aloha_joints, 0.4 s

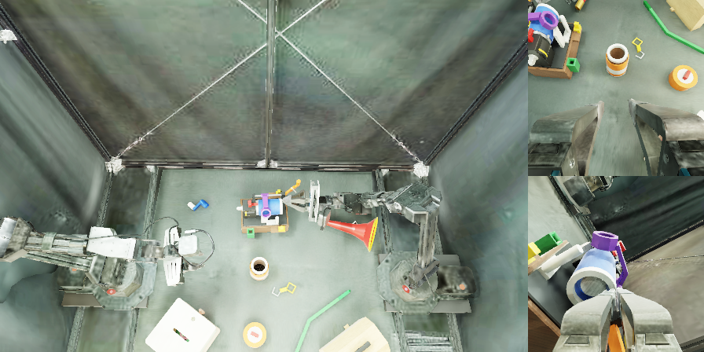R joints -52 25 40 -56 -74 -41, 242 -60 129, -2 100 -1, 49 2 87, 0. L joints -3 -43 47 10 45 -17, 15 189 228, 9 -64 -76, -99 -16 2, 25. Camera -229 12 1245, 45 0 -89, 2 -100 1
[-0.053, -0.747, 0.819, 0.174, 0.793, -0.294, 0.48, -0.916, 0.434, 0.696, -0.970, -1.297, -0.707, 0.00]

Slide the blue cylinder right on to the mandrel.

[-0.053, -0.747, 0.819, 0.174, 0.793, -0.294, 0.49, -0.943, 0.423, 0.716, -0.994, -1.310, -0.708, 0.00]
